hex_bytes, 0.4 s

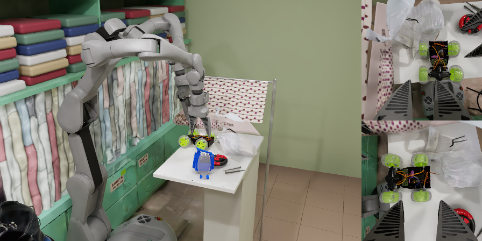R 104 729 1804, 9 98 18, 88 0 -47, 87. L 56 698 1989, 23 96 -12, -46 0 -89, 57. Camera 839, 0 34 94, 100 0 0

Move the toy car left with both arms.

800800800800800800444800800800800800800851
